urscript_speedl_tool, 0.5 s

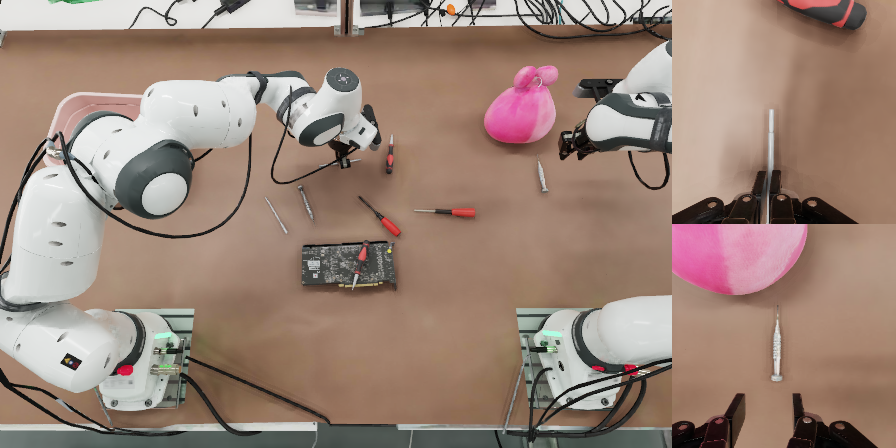R 580 888 479, 0 100 0, 100 0 1, 39. L 4 1036 542, -1 100 -1, 20 -1 -98, 4. Camera 1051, -1 95 32, 100 1 0

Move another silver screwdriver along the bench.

speedl(in_tool([0.000, 0.000, 0.000, 0.00, 0.00, 0.00]), a=5) # right
rq_move(138) # right
speedl(in_tool([0.000, 0.000, 0.001, 0.00, 0.00, 0.00]), a=5) # left
rq_move(255) # left
